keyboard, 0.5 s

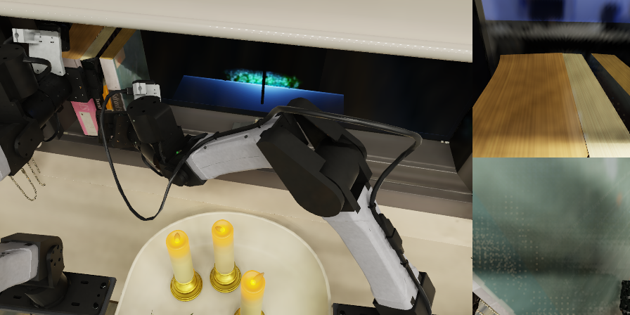R -241 511 571, -62 18 76, 75 42 52, 94. L -294 391 590, 16 10 98, 99 0 -16, 80. Camera 683, 0 75 66, 100 0 0

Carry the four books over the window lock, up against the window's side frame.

R> a17 f6 w8 e1 l1 x1 L> a30 f30 w16 k4 q2 j1 x33
